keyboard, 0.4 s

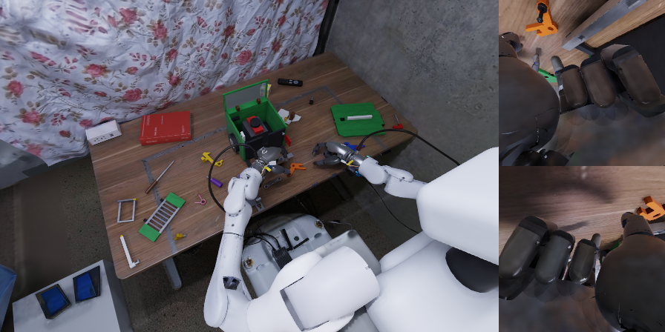R 295 932 593, -51 86 4, -7 0 -100, 39, tips -66 -137 233, -65 -187 232, -25 -142 141, -5 -144 132, 11 -151 128. L 150 870 516, 51 86 2, -16 7 98, 45, tips -73 138 217, -76 196 221, -35 149 126, -22 154 116, -3 163 109. Camera 963, 0 86 51, 100 0 0

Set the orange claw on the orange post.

R> z3 L> d27 f25 w23 i1 e6 j15 x1
